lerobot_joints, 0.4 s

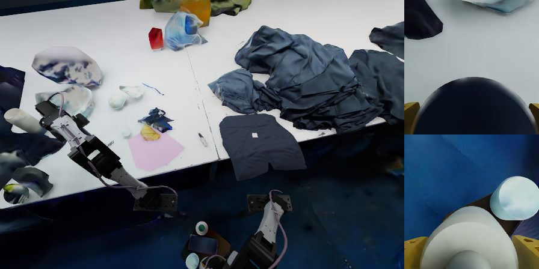R joints 140 144 55 32 11 16, -308 17 -171, -29 49 -82, 86 51 0, 70. L joints 53 114 107 -49 1 0, 312 689 190, 34 45 -83, 79 -61 0, 90. Camera -122 35 905, 49 2 -87, 1 -100 -2
{"right_j1.pos": 140.0, "right_j2.pos": 144.2, "right_j3.pos": 55.0, "right_j4.pos": 32.2, "right_j5.pos": 11.3, "right_j6.pos": 15.7, "right_grip.pos": 75, "left_j1.pos": 52.6, "left_j2.pos": 114.1, "left_j3.pos": 107.3, "left_j4.pos": -49.2, "left_j5.pos": 0.5, "left_j6.pos": 0.1, "left_grip.pos": 96}

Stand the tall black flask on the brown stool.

{"right_j1.pos": 139.8, "right_j2.pos": 144.6, "right_j3.pos": 54.9, "right_j4.pos": 32.9, "right_j5.pos": 10.9, "right_j6.pos": 15.2, "right_grip.pos": 100, "left_j1.pos": 52.6, "left_j2.pos": 114.3, "left_j3.pos": 108.2, "left_j4.pos": -49.8, "left_j5.pos": 0.4, "left_j6.pos": -0.2, "left_grip.pos": 26}
